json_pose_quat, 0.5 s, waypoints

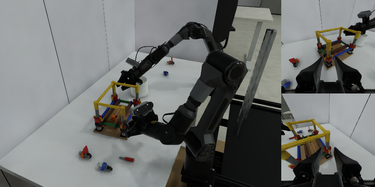R 415 71 111, 39 86 -34, 91 -41 0, 36. L 258 287 110, 86 -39 -34, -41 -91 0, 35. Camera -31 842 643, 34 -77 -55, -91 -41 0
{"right": {"position": [0.415, 0.071, 0.111], "rotation": [0.313, -0.687, -0.444, -0.482], "gripper": 0.036}, "left": {"position": [0.258, 0.287, 0.110], "rotation": [0.121, 0.800, -0.173, 0.561], "gripper": 0.035}}

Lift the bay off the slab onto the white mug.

{"right": {"position": [0.422, 0.090, 0.104], "rotation": [0.314, -0.687, -0.444, -0.482], "gripper": 0.035}, "left": {"position": [0.277, 0.278, 0.105], "rotation": [0.116, 0.799, -0.175, 0.564]}}
